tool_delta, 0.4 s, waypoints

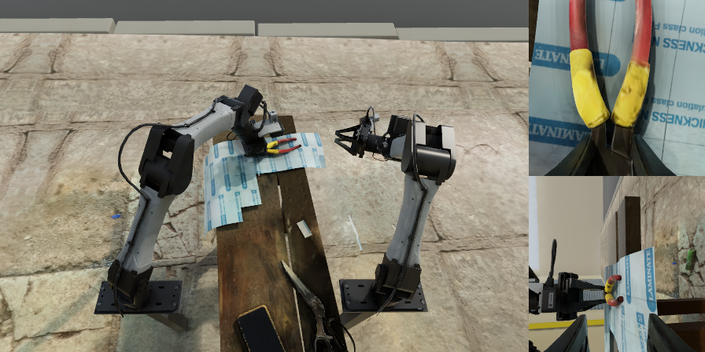R 246 839 676, -93 12 35, 13 99 2, 38. L -10 844 629, 39 91 13, 33 -1 -94, 25. Camera 873, 0 85 53, 100 0 0

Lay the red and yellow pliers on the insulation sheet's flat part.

R500500500500500500501 L500496501501501497484
